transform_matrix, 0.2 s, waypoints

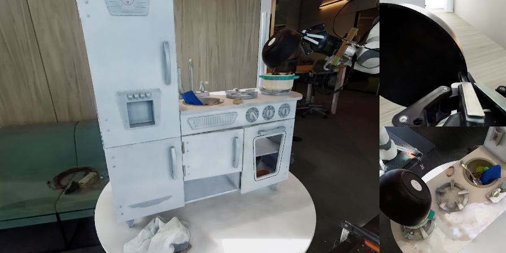R 604 -281 245, 62 68 39, -19 -35 92, 4. Camera -15 543 176, 84 -43 -32, -47 -88 -4
matrix: -0.759 -0.186 0.623 0.604 0.644 -0.353 0.679 -0.281 0.094 0.917 0.387 0.245; gripper: 0.004

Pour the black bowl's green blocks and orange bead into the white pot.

matrix: -0.756 -0.183 0.629 0.606 0.647 -0.352 0.676 -0.281 0.098 0.918 0.385 0.245; gripper: 0.000
